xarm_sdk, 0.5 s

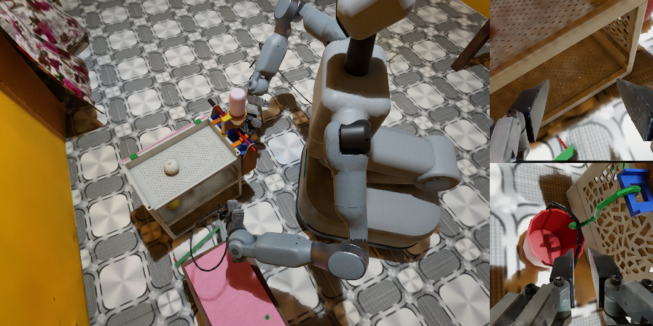R 351 -84 179, 10 70 -71, 75 41 52, 15. L 372 273 214, 37 -69 -62, -93 -32 -20, 60. Camera 208 707 1366, 9 -49 -87, -98 -18 0
right.set_servo_cartesian([350.6, -83.9, 179.1, 143.7, -28.9, 138.3])
right.set_gripper_position(125)
left.set_servo_cartesian([371.6, 273.2, 214.4, -161.7, -49.4, -85.3])
left.set_gripper_position(506)

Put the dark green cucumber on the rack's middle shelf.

right.set_servo_cartesian([350.7, -83.7, 179.2, 143.8, -28.8, 138.2])
right.set_gripper_position(131)
left.set_servo_cartesian([199.3, 339.9, 120.5, -176.3, -27.2, -109.6])
left.set_gripper_position(502)
